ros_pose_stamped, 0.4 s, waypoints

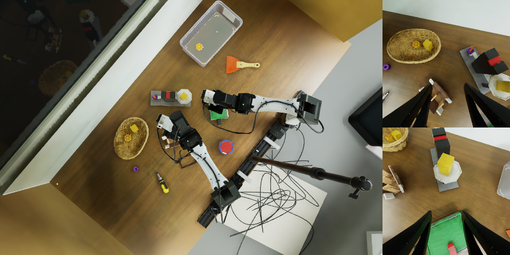R 381 -51 145, 58 26 -77, 41 -91 -1, 49. L 455 164 191, 59 16 -79, 26 -96 0, 53. Camera 314 157 1424, 4 -5 -100, -77 -64 0
right_pose: {position: {x: 0.3811, y: -0.0514, z: 0.1448}, orientation: {x: -0.921, y: -0.195, z: -0.330, w: 0.073}}
right_gripper: {position: 0.0494}
left_pose: {position: {x: 0.4548, y: 0.1643, z: 0.1915}, orientation: {x: -0.938, y: -0.125, z: -0.321, w: 0.044}}
left_gripper: {position: 0.0529}

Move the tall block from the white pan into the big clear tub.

right_pose: {position: {x: 0.4280, y: -0.0262, z: 0.1599}, orientation: {x: -0.940, y: -0.093, z: -0.327, w: 0.037}}
right_gripper: {position: 0.0497}
left_pose: {position: {x: 0.4376, y: 0.2148, z: 0.1824}, orientation: {x: -0.939, y: -0.173, z: -0.293, w: 0.058}}
left_gripper: {position: 0.0542}
